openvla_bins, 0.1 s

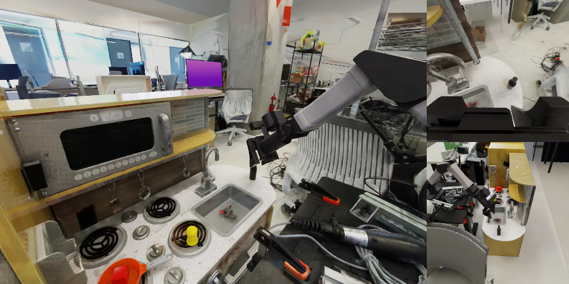R 183 94 714, -31 38 87, 91 -13 39, 58. Camera 481, 2 -93 -36

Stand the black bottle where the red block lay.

131 127 131 128 129 129 198
